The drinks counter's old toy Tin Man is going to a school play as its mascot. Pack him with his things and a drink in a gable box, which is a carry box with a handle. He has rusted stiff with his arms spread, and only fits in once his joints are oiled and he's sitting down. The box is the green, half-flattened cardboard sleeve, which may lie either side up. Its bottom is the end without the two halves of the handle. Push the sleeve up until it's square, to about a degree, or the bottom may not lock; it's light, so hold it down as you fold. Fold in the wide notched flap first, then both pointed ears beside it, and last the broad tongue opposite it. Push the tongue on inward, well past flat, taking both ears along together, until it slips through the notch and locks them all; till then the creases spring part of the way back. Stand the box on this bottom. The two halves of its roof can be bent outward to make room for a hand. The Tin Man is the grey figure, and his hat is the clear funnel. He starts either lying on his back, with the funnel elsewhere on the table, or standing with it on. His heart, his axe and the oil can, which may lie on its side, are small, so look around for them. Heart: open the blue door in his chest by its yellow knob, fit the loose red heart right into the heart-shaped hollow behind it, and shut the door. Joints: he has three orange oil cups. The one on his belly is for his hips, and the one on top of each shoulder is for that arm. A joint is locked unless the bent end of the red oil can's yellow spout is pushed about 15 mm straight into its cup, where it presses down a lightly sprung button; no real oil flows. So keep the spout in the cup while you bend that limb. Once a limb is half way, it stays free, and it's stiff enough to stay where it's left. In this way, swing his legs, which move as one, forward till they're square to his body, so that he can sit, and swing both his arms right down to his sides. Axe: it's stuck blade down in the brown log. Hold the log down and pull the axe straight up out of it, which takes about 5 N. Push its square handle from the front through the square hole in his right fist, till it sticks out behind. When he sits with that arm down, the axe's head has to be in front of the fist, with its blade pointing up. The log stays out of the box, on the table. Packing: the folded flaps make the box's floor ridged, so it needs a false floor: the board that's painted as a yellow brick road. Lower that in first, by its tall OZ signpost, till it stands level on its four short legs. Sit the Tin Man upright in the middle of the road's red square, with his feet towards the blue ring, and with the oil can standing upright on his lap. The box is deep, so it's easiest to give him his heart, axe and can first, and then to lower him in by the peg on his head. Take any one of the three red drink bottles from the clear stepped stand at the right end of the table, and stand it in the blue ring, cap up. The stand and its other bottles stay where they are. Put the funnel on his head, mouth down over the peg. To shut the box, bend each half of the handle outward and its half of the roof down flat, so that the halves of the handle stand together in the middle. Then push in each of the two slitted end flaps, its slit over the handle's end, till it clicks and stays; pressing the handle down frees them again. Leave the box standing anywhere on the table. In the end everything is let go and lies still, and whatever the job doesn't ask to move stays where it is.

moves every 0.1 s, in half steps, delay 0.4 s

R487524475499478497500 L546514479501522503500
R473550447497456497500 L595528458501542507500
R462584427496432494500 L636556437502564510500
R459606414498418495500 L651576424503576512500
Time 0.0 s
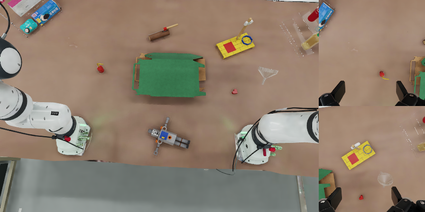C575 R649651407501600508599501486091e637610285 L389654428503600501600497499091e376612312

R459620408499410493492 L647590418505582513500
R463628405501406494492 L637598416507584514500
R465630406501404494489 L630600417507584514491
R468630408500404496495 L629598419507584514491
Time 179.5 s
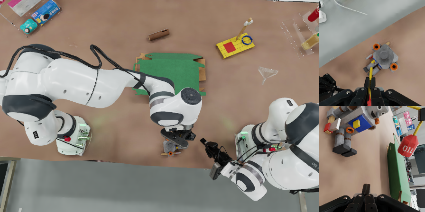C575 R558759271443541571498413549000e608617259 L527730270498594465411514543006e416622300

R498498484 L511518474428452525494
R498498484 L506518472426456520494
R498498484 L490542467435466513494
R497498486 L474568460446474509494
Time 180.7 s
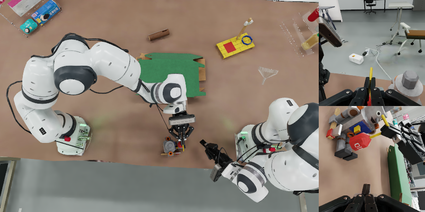C575 R558758269441541570498413550000e610616259 L530745262512544411401501487006e429639321

L495494498
R504502502 L495494496
L495494496
L495494496
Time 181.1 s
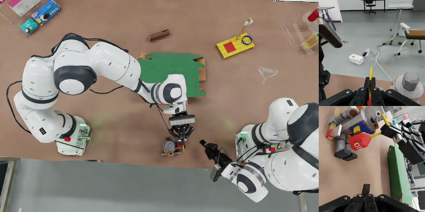C575 R557758269441541570499413550000e609616259 L530744262512544411401501487006e429639321

L495494496
L495494498
L495494498
L494496499
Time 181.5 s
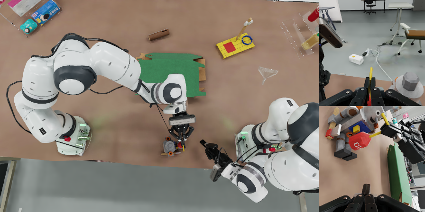C575 R558758269442541570499413550000e609616259 L530744262512543411401501487006e429639321

L494496499
L494498499
L492498499
L492498499
L492500499
L492500499
L494500499
L494500499
L494500499
L494500499
L494500499
L494498499
L496498500
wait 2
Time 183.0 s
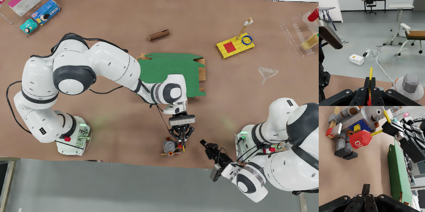C575 R558759269442541570499413550000e609617259 L530744261512544411401501487006e429639321

hold
hold
hold
L498508499503500499494
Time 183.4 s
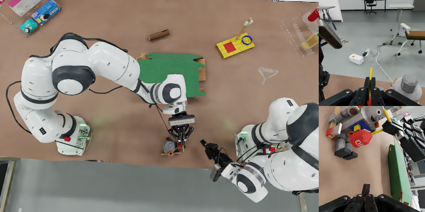C575 R558759269442541570499413550000e609617259 L530743261512544411401500487006e428638321

L497514501505500498494
L495520502508500497494
L495522502509502495494
L495518502507502494494
L497512501505504493494
L498508499504504495494
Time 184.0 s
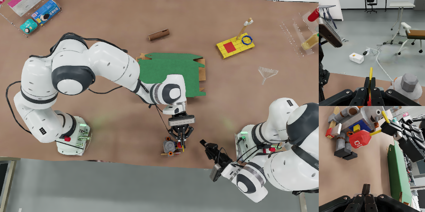C575 R558759269442541570499413550000e609617259 L530745262513545412401500486006e428638321

L498508499504504495494
L498512499504504495494
L498516499502504495494
L499518497502504496494
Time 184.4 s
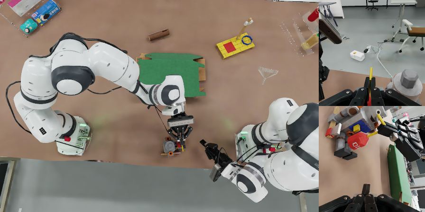C575 R558759269442541570499413550000e609617259 L529747262514547413401500485006e428638321

L499520497502504496494
L501520498502504496494
L503518499502504496494
L503518497502504495494
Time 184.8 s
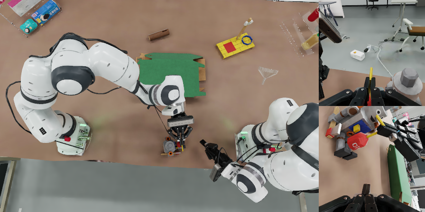C575 R558759269442541570499413550000e609617259 L529747262514547413401500485006e428638321

L503516497501506494494
L503514497500506496494
L503514497500504496494
L503514497500504496494
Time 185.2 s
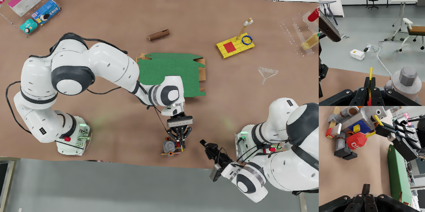C575 R558759269442541570499413550000e609617259 L528748262514548413401500484006e428638321

L503514497500504496494
L505514498500504496494
L505514498500504496494
L505512498500504496494
L505512498500504496494
L505512498500504496494
L505514498500504496494
L505512498500504496494
L505512498
L505512498
L507510499
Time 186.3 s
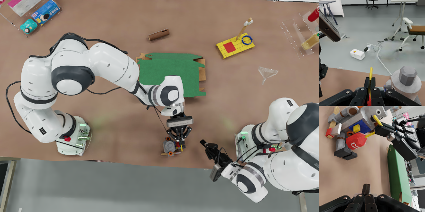C575 R558759269442541570499413550000e609617259 L528748262514548413401501485006e428638321

L507510499
L507510499
L507510499
L507510499
L507510499
L507508499
L506504501
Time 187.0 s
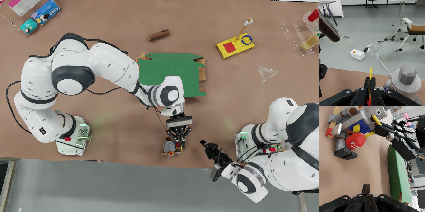C575 R558759269442541570499413550000e609617259 L528749262514548413401501485006e428638321

L504502502
hold
hold
hold
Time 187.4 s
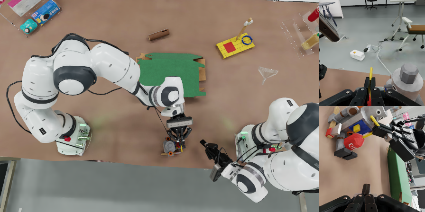C575 R558759269442541570499413550000e609617259 L529750262513547413401502486006e429639321

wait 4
L497500503
L498500505
L498500504
hold
L498500499
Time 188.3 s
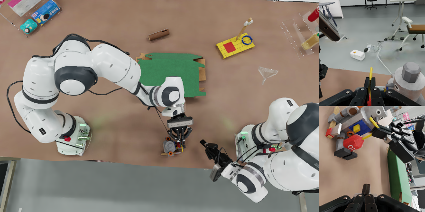C575 R558759269442541570499413550000e609617259 L529750262513548413401503486006e429640321

L498502499
L498504499
L498508499
L498506499
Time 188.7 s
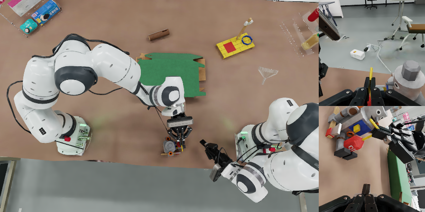C575 R558759269442541570499413550000e609617259 L529751262513548413401503486006e429640321

L498506499
L498506499
L498506499
L498506499
L498504499
L498504499
L498504499
L498504499
L498504499
L498502499500500500522
L498500499500500500522
L498500499500500500522
L500498500500500500512
L502494501
L500494500
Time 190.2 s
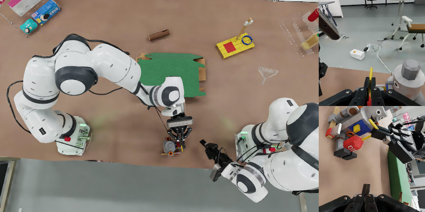C575 R558759269442541570499413550000e609617259 L529751262513548413401502486015e430640321

L497480521
L494464543
L491450561
L486438572
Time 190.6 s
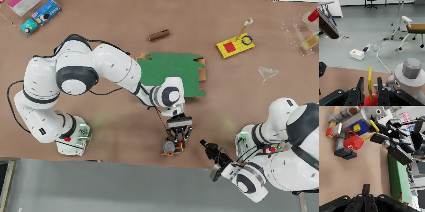C575 R558759269442541570499413550000e609617259 L529752262513548413401502487028e430640322

L485446555
L486460531
L487472510
L490480498
L488482497
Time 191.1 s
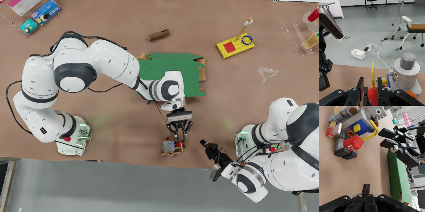C575 R558759269442541570499413550000e609617259 L529748272514547413401504486028e428639324

L490482498
L490482498
L490482498
R489462510508506482500 L484442537505502504500
